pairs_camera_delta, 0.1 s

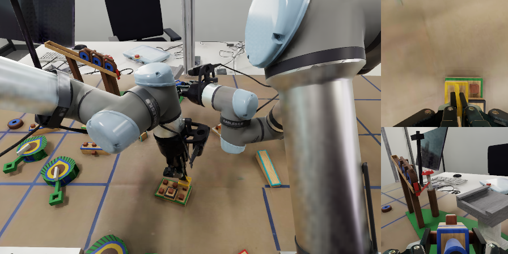R -64 -148 770, -70 -30 65, 71 -37 60, 53. L -23 138 608, 16 77 61, -30 63 -72, 6. Camera 587, -1 -75 -67

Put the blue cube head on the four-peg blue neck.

R: position x=-25 y=+20 z=-45 rotation rx=+10.4 ry=-4.6 rz=-5.4 grip=-40 | L: grip=-6
